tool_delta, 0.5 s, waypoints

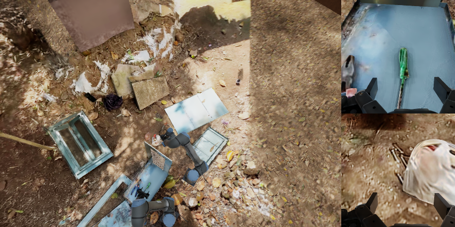R -118 2460 658, -38 87 -31, -63 0 78, 87. L -313 2345 15, 28 75 60, 89 4 -46, 87. Camera 2518, 0 91 41, 100 0 0

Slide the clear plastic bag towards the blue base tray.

R558443537496489505501 L500500500500500500501
